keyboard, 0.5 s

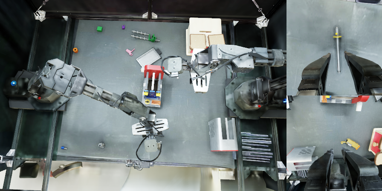R 183 776 269, -9 100 1, 5 0 100, 16. L 42 1002 87, 19 93 -30, -98 15 -15, 27. Camera 1035, -1 97 26, 100 1 0

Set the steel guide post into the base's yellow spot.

R> x1
